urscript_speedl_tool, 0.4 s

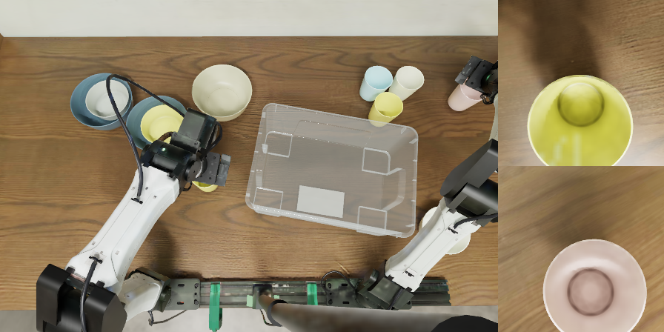R 608 757 490, 33 78 54, 86 0 -52, 92. L -104 758 261, 7 94 33, 98 0 -21, 93. Camera 904, 1 95 32, 100 -1 0

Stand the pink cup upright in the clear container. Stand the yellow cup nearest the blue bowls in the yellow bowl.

speedl(in_tool([0.000, 0.001, 0.002, 0.00, 0.00, 0.00]), a=5) # right
rq_move(0) # right
speedl(in_tool([0.000, 0.000, 0.000, 0.00, 0.00, 0.00]), a=5) # left
rq_move(0) # left
